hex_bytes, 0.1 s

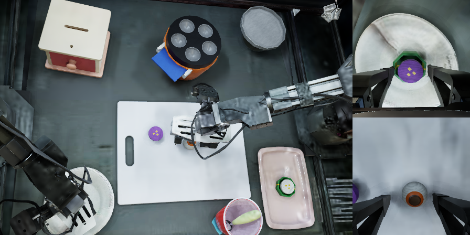R 231 831 217, -3 100 0, 99 3 -10, 61. L -49 825 57, 1 100 0, -59 0 81, 52. Camera 854, 22 92 32, 97 -23 0

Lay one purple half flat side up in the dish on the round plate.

80080080080080080015680080080080080080034B
